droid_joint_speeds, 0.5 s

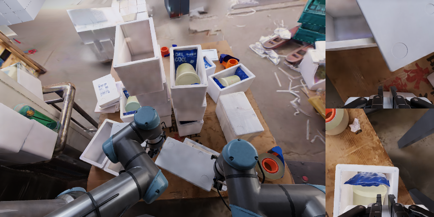R joints 102 -97 130 -122 -90 -64, 338 -96 216, -1 0 -100, -97 23 1, 15. L joints 53 -94 127 -122 -90 66, 395 175 217, -1 1 -100, 97 -23 -1, 15. Camera 203 22 919, 50 23 -84, 23 -96 -12

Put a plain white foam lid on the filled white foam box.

[-0.18, -0.03, 0.03, -0.01, 0.00, -0.15, 0.83, -0.07, 0.13, -0.13, 0.00, 0.00, -0.05, 0.83]
